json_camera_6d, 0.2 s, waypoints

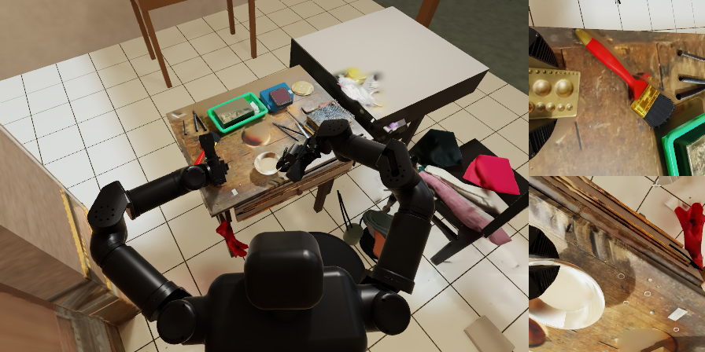R 65 -35 1218, -47 29 83, -77 -60 -22, 6. L -197 -25 1220, -16 -2 99, 96 -24 15, 53. Camera 1029, -1 -57 -82
{"right": {"position": [0.065, -0.035, 1.218], "rotation": [-0.433, 0.747, -0.505, -0.771, -0.597, -0.221], "gripper": 0.006}, "left": {"position": [-0.197, -0.025, 1.220], "rotation": [-0.236, -0.970, -0.062, 0.958, -0.243, 0.150], "gripper": 0.053}}

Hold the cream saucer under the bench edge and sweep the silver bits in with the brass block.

{"right": {"position": [0.066, -0.024, 1.213], "rotation": [-0.369, 0.769, -0.521, -0.795, -0.552, -0.252], "gripper": 0.000}, "left": {"position": [-0.194, -0.011, 1.215], "rotation": [-0.257, -0.964, -0.063, 0.950, -0.264, 0.164], "gripper": 0.013}}
